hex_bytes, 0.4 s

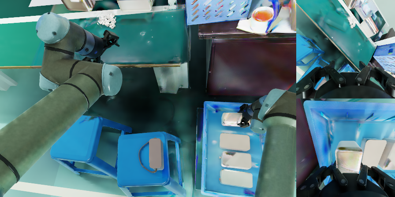R 326 1360 435, -28 96 4, -14 0 -99, 73. L -272 615 493, 13 90 41, 74 -36 56, 88. Camera 1584, -18 89 42, 98 20 0

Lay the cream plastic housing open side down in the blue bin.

89581C9F4800800800A0D800800800800800800007
